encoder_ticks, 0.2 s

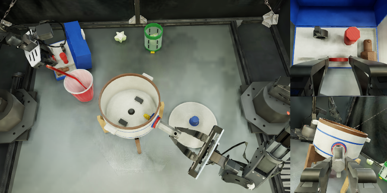R joints 54 21 39 -92 89 -48, -128 -103 158, 56 83 0, 79 -53 32, 22. L joints 77 -12 61 -48 34 96, 229 336 33, 18 -46 -87, -93 -38 1, 35. Camera -317 -14 778, 44 -1 -90, -3 -100 0
2659,2288,2489,996,3063,1501,22,2922,1906,2738,1500,2433,3146,35

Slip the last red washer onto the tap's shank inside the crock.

2659,2288,2489,996,3063,1501,0,2921,1862,2716,1557,2478,3076,0
